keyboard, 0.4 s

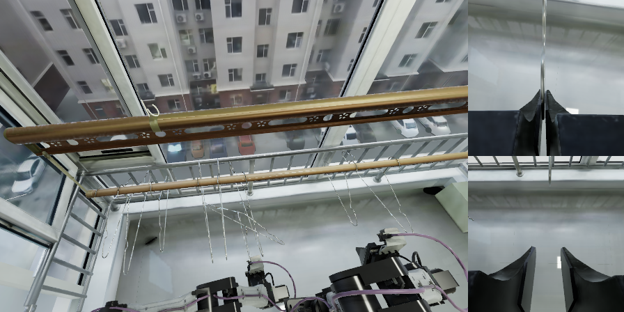R 413 784 221, -11 47 87, 99 2 11, 29. L 50 1126 240, -21 46 87, 97 0 23, 3. Camera 859, -2 78 63, 100 3 0

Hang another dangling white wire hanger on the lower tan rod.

L> d3 r1 s8 x3
